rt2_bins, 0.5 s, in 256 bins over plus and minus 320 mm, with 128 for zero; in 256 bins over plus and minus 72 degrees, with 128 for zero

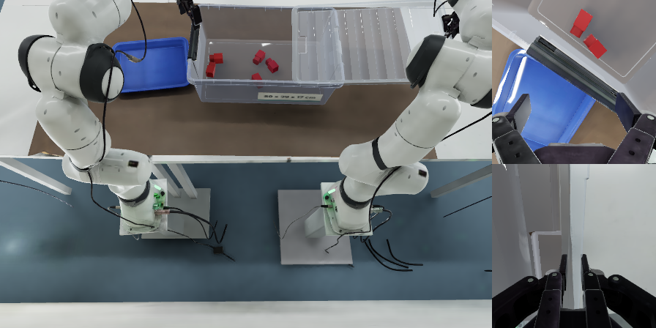R 530 -749 230, -3 -7 -100, -2 -100 7, 18. L 561 209 250, -1 0 -100, -81 -58 1, 89. Camera -306 4 1070, 36 -1 -93, 1 -100 1

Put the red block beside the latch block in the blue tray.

0 128 120 128 128 128 128 255 129 120 122 128 128 119 0
